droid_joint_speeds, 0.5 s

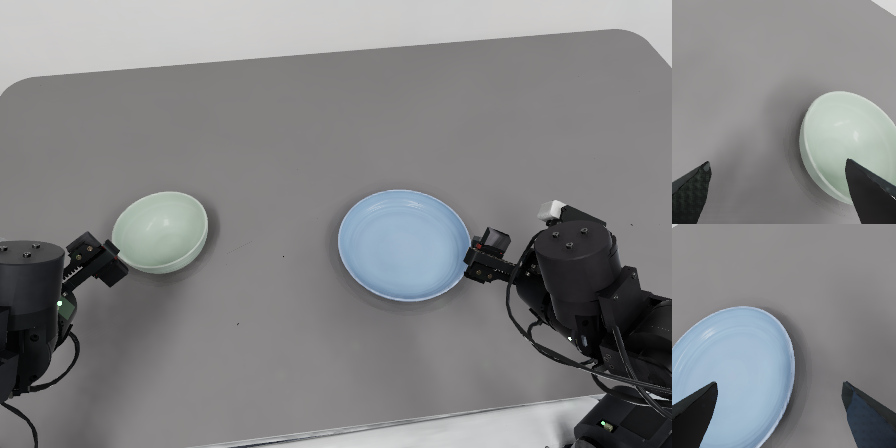R joints 28 32 20 -24 20 45, 237 -251 111, 80 1 -59, -27 -89 -38, 75. L joints -24 47 29 -23 -27 -47, 272 273 127, 78 16 -61, 43 -84 32, 76. Camera -43 1 612, 58 -8 -81, -14 -99 0

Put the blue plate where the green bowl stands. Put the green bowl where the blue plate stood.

[0.01, 0.37, 0.30, -0.30, -0.22, 0.73, 0.27, 0.07, 0.56, 0.58, -0.52, 0.26, -0.63, 0.24]
